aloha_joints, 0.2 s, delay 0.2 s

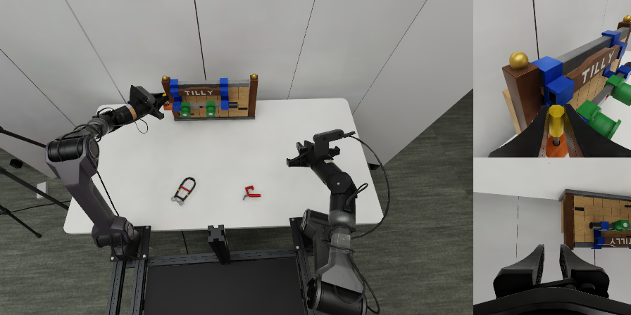R joints -20 36 -21 52 35 -63, 235 -282 241, 85 18 -49, -21 98 0, 19. L joints 6 113 -66 75 -53 -48, 491 194 211, 67 -70 -25, -72 -69 -1, 14. Camera -171 -48 936, 47 -2 -88, -5 -100 0
[0.107, 1.980, -1.156, 1.318, -0.932, -0.832, 0.14, -0.343, 0.630, -0.368, 0.908, 0.609, -1.096, 0.19]

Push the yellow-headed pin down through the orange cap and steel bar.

[0.106, 2.005, -1.140, 1.288, -0.940, -0.785, 0.12, -0.343, 0.630, -0.368, 0.908, 0.609, -1.096, 0.19]
